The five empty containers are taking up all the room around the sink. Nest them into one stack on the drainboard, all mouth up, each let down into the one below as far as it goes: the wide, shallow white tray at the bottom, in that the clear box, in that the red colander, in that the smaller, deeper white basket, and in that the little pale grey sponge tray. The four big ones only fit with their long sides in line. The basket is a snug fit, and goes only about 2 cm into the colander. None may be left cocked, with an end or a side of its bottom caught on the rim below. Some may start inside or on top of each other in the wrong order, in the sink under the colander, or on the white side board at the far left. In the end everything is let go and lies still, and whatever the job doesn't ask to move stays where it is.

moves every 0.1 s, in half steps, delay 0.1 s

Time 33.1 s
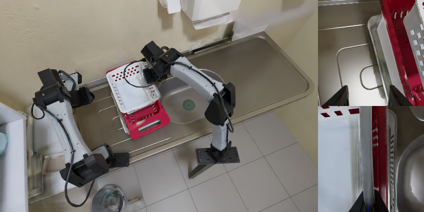C562 R486675376464589529588521543008 L422665347511584553596476517040

hold
hold
hold
hold
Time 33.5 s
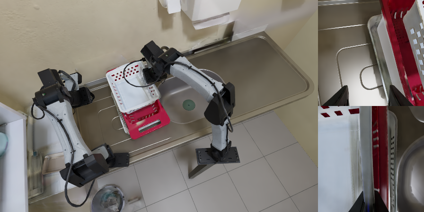C562 R486675377464589529588521543008 L422665347511584553596476517040

hold
R504508501
R506516503498502502493
R506526503
R504534499
R507536497
R505530497
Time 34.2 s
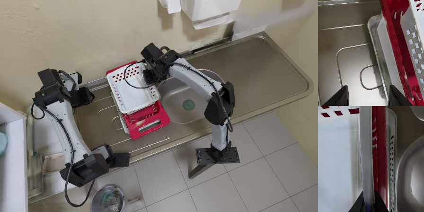C562 R486679377465589529588521543008 L422665347511584553596476517040

R503526496
R502520498
R502516498
R501516496501500506493
